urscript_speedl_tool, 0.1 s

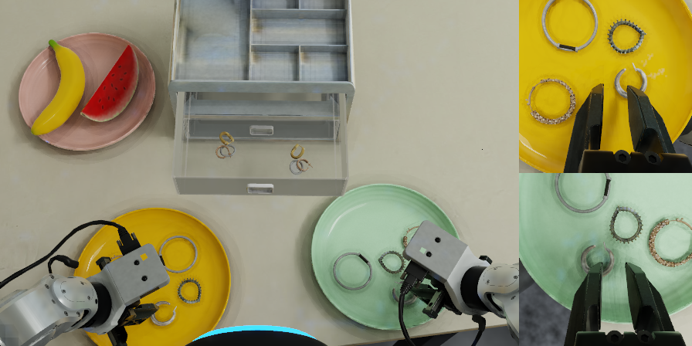R 198 840 224, -42 86 30, 58 0 82, 19. L -142 839 200, 43 87 25, 48 1 -87, 20. Camera 874, 0 91 41, 100 0 0

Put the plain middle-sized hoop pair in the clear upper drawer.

speedl(in_tool([0.000, -0.001, 0.004, 0.00, 0.00, 0.00]), a=5) # right
rq_move(197) # right
speedl(in_tool([0.000, 0.000, 0.000, 0.00, 0.00, 0.00]), a=5) # left
rq_move(196) # left
